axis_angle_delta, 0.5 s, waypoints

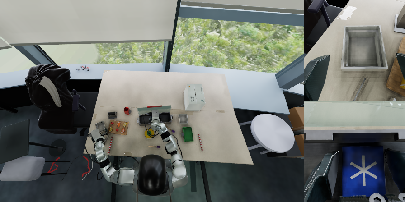R 404 -3 19, 63 8 -77, 12 -99 0, 58. L 276 406 55, 78 36 -51, 42 -91 1, 82. Camera 62 0 1050, 43 2 -90, 3 -100 -1

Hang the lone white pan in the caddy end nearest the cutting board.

right position: -2.3 -0.6 6.1; rotation: 0.13 -0.99 0.01 5.4; gripper: 5.7
left position: 2.6 0.9 -1.9; rotation: 0.03 0.00 -1.00 1.6
